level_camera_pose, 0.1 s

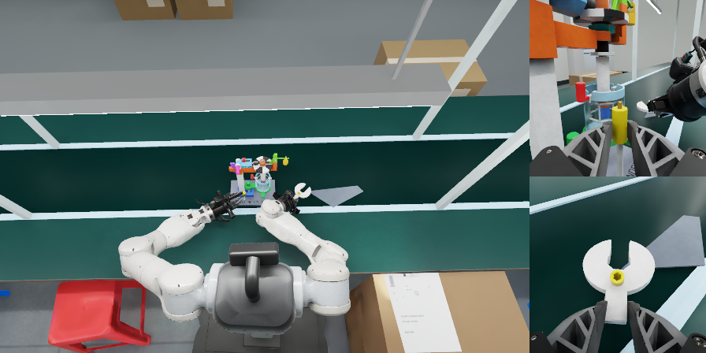R 129 1327 646, 54 60 60, 75 -2 -66, 20. L -116 1241 622, 85 6 52, 52 0 -85, 12. Camera 1395, -1 86 50, 100 1 0
R532832412554560560575498434020 L471810405585506552552500415012

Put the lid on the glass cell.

R524817408543560568584500446000 L471810405585506552552500415000
